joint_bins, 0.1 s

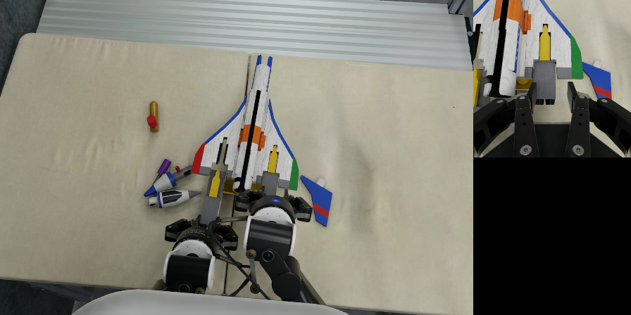R joints -10 4 36 -108 107 41 88, 386 -79 124, 61 -5 -79, -9 -100 0, 42. L joints -7 6 -52 -111 -100 52 -80, 330 49 82, 60 -4 -80, 7 100 0, 34. Camera 98 -28 962, 39 3 -92, 8 -100 0

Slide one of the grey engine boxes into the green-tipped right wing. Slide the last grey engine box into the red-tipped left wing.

128 128 127 127 128 126 128 123 126 129 126 128 128 131 126 0
